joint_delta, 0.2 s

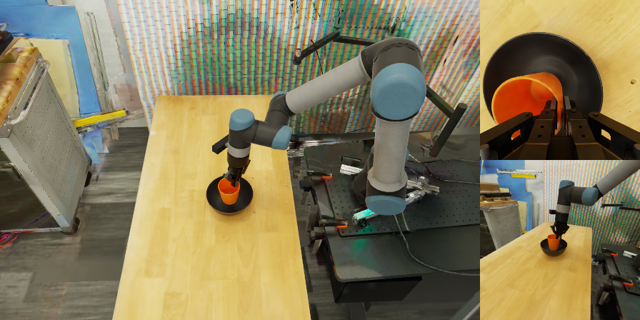R joints -198 -77 120 -135 -84 24, 522 0 103, 8 8 -99, -66 -74 -12, 6. Camera 542 789 1140, -3 -65 -76, -100 4 0

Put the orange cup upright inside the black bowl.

R499509504487501499494
